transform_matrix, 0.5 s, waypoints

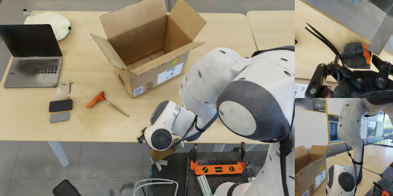R 301 322 18, 36 7 -93, -48 87 -12, 88. Camera -5 343 972, 46 0 -89, 1 -100 1
matrix: -0.798 -0.480 0.365 0.301 -0.490 0.869 0.071 0.322 -0.351 -0.122 -0.928 0.018; gripper: 0.088

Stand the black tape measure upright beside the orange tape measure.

matrix: -0.796 -0.479 0.370 0.300 -0.490 0.869 0.072 0.323 -0.356 -0.124 -0.926 0.018; gripper: 0.036
